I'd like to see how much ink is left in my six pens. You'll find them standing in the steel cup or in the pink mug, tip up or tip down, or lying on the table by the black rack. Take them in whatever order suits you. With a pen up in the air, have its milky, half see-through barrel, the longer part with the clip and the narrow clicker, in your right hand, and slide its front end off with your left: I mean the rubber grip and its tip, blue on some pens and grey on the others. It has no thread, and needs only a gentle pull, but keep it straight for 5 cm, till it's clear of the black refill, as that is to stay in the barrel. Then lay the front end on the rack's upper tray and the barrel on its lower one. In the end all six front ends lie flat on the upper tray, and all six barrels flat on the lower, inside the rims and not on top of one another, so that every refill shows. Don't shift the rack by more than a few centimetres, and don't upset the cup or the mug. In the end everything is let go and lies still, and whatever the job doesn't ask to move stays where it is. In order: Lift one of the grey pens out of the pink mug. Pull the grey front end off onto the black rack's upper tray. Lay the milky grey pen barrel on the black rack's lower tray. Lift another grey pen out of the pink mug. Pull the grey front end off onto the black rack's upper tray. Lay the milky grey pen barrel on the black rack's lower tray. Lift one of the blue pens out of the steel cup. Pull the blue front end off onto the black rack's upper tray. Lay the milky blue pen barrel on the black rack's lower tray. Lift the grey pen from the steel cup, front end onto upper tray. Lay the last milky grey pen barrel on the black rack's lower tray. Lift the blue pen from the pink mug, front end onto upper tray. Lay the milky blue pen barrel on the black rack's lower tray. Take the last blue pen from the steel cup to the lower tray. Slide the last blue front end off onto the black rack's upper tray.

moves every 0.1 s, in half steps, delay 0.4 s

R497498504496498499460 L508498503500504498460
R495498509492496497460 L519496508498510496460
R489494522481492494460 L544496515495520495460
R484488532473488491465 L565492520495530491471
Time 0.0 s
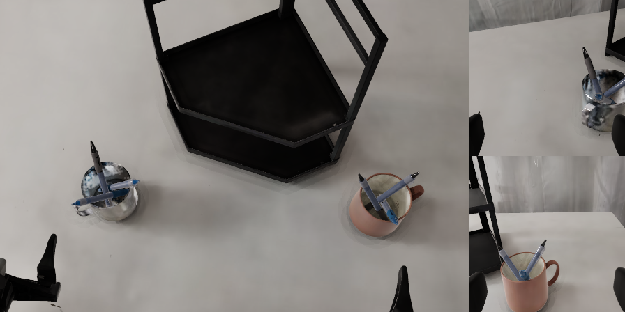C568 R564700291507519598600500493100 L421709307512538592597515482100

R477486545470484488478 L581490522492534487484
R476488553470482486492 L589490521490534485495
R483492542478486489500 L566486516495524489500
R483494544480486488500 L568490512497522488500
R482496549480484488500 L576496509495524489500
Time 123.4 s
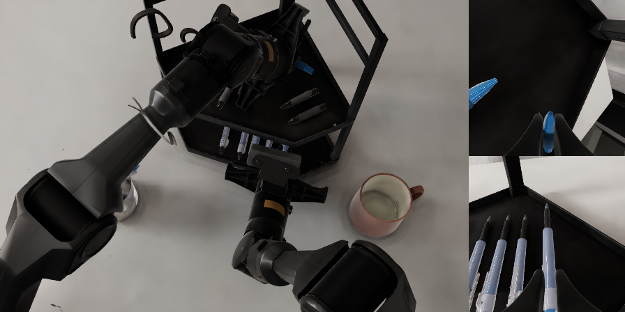C568 R517739350523542588597502474010 L520700371546577545549436560011

hold
hold
hold
R500498500502500500514 L500498500500500500514
R500498500502500500514 L500498500500500500514
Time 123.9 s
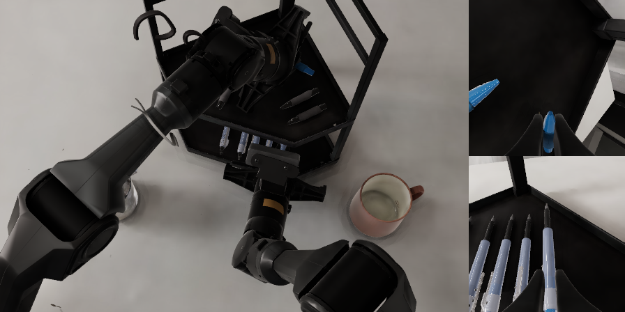C568 R517739350521542588597503475010 L520701371545577545549436560011

R500498500502500500510 L500498500500500500510
hold
hold
hold
R500498498 L500494498
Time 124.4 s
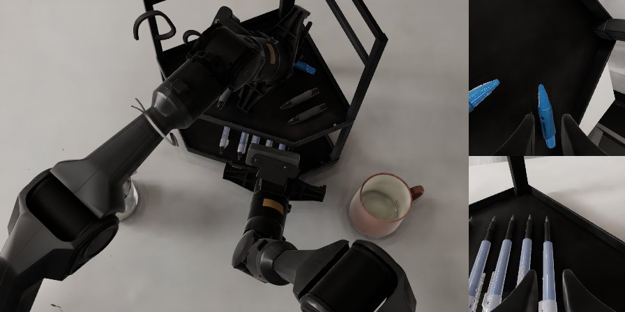C568 R516739351521542588597504475022 L520701371545577545549436560023

R499496494 L498490498
R495492478 L495476495
R492488465 L491462491
R485482443498500500500 L488450487
R481478430498498500500 L486442486502500500500
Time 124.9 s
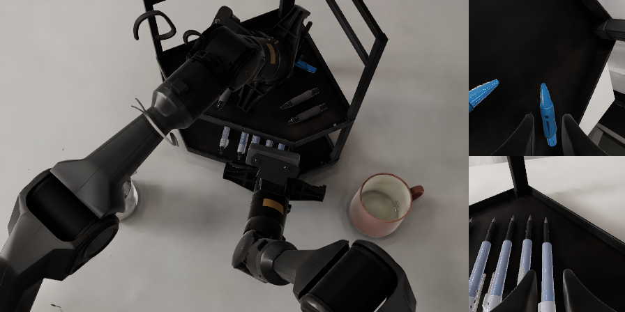C568 R516739351521542589597504475023 L520701371545577545549436560023

R473474441498488496500 L484444488504500498500
R465472458497480492500 L485448490506502497500
R453470482497468488500 L485456492
R445470499496460484500 L485464490504502500500
R438474504494452481500 L485470490
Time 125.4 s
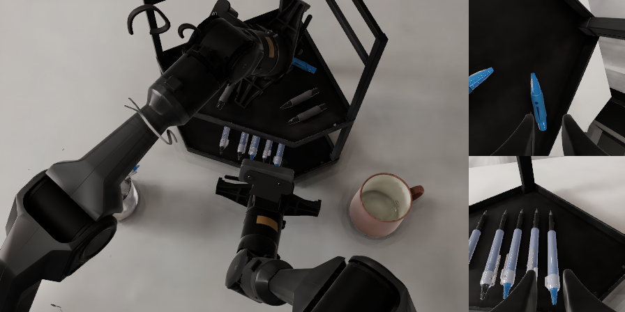C568 R513736342519541589597504478023 L519695370545577545549436559023

R438474504495450478500 L483468490504504500500
R442474501495452478500 L481470490
R443476499497452478500 L481470490
R447476496499452476500 L479472493502504500500
R447476494499452476500 L479474491
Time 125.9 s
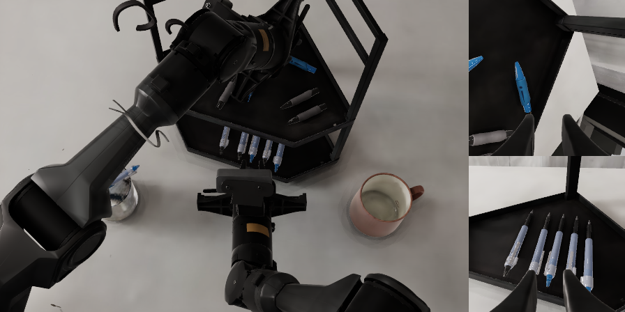C568 R502729340500541591600497501023 L518687369547574548548433557023

R449476492501454474500 L479474491
R449474492501454474500 L481474490500502500500
R451474492503454473500 L480476488
R452474490505456473500 L479474491502502500500
R454476490505456471500 L479476491
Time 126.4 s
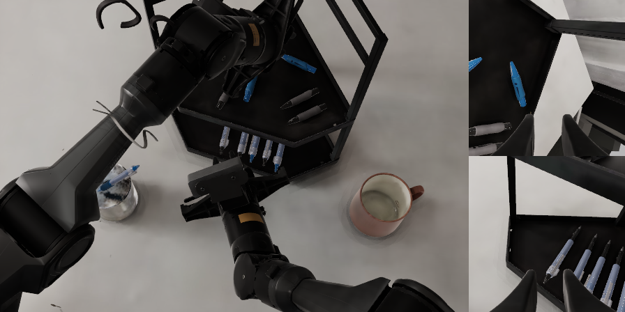C568 R492723340477543587593482533023 L515681368548573549548431554023

R456478489505456471500 L479476491
R460480489505458471500 L479478493500502502500
R464482488504458469500 L477478491502502502500
R466484488504458469500 L477472493
R469484490506458467500 L477470495504504500500
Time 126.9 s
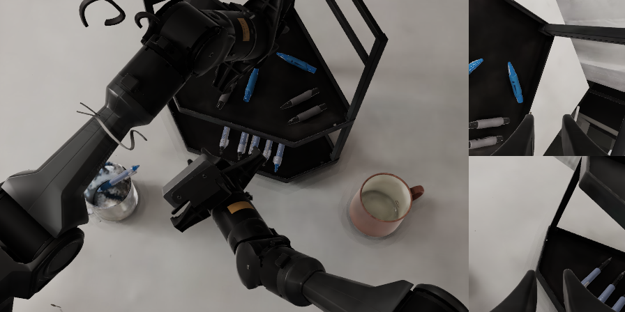C568 R482719338459547579574466558023 L513676367549571550548430553023

R472488489506460467500 L477472497
R474488489506460467500 L479472495504504501500
R475490491504460467500 L479472495504504501500
R477494491504460465500 L481466494506504501500
R479500491502462466500 L479464496508504501500
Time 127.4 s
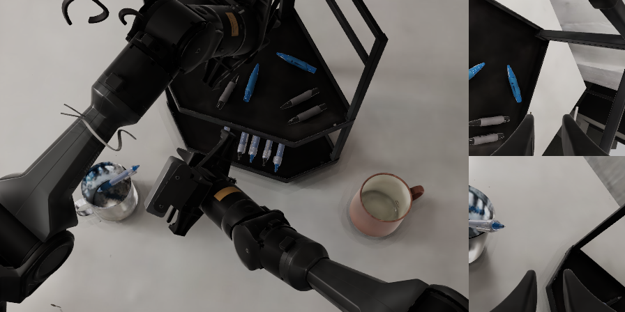C568 R475716337448553567546452575023 L509672366549571551549429551023

R479508491502462464500 L479464496508502501500
R479514491500462464500 L478462499510502501500
R481514490500464464500 L478462501510504501500
R483514490501464462500 L476462503512504502500
R484514488501464462500 L476460503512504502500
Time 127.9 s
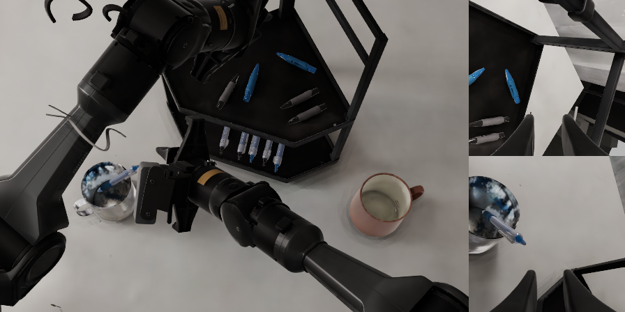C568 R469712336444562555512441580023 L507667366549569553550428548023

R482516486501464460500 L478458503514504502500
R484516484501464462500 L480460502514502502500
R488516485501474472500 L484468502510502503500
R492514485501478474500 L484470504510502503500
R490512487503478473500 L484472504510502503500
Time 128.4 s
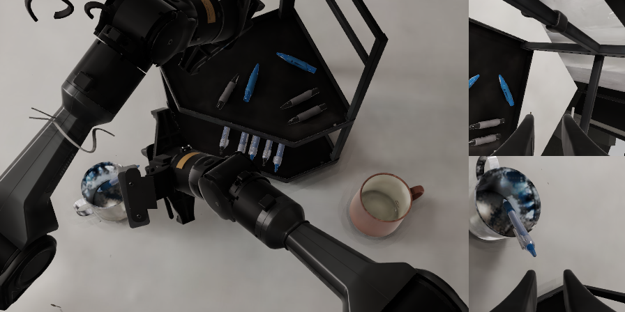C568 R466712336448574543479440577023 L504662366550566556552426542023

R490512487503478471500 L484476502508502503500
R490512485502476469500 L484472502510502503500
R492512485502476469500 L484470502510502501500
R494510485503478471500 L484470502510502501500
R498510486502486480500 L488476501508502501500
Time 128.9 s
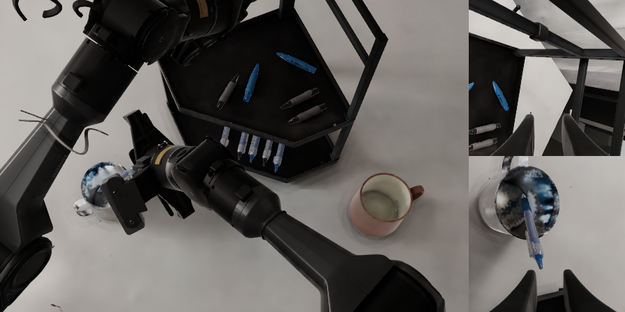C568 R463713335456581538455443569023 L502658367550564559553424538023

R501510490499492488500 L490480501506500499500
R503510492497496492500 L492482501
R503508492497496494500 L492484501
R503508492498498496500 L492484501
R501506492 L492484501
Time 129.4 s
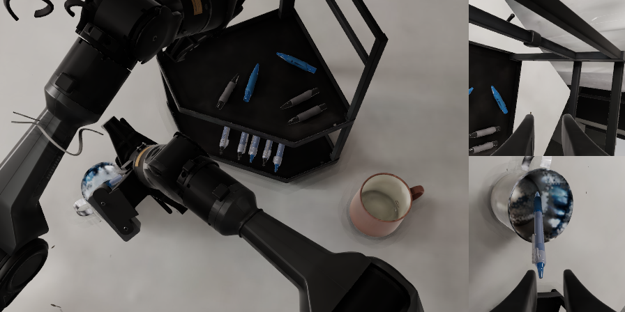C568 R461713334464586536438449560023 L501655367550563560554424535023

R501506494 L494486501
R501506494 L496492500
R502504498 L500496500
R500502498
hold
